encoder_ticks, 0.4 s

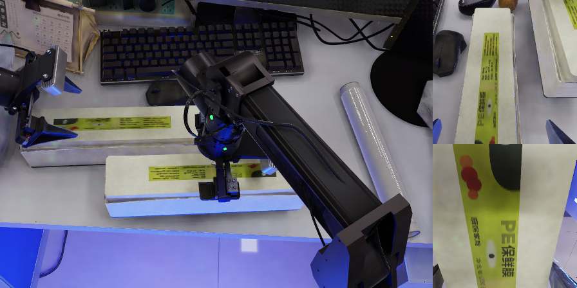R joints 30 124 121 -85 -2 118, 363 -80 124, -1 5 -100, -100 -2 1, 79. L joints -2 133 124 -74 54 83, 472 152 141, 1 -81 -58, -100 -3 2, 85. Camera 9 -11 848, 49 -10 -87, -5 -100 8
2392,3455,3423,1085,2024,3392,79,2030,3566,3463,1207,2662,2997,85

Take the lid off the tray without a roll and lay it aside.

2391,3457,3392,1121,2024,3391,38,2030,3565,3464,1201,2668,3001,85
